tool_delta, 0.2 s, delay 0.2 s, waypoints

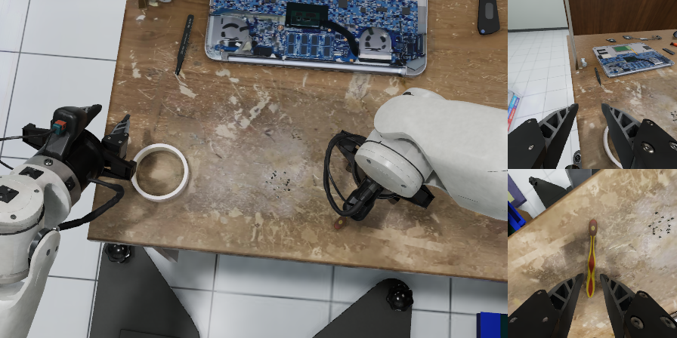R 175 934 208, 2 100 3, -79 0 61, 29. L -196 864 277, 29 65 71, 93 -2 -36, 38. Camera 967, 0 97 23, 100 0 0

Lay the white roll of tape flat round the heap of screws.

R487472428500499499542 L447538513491451515500
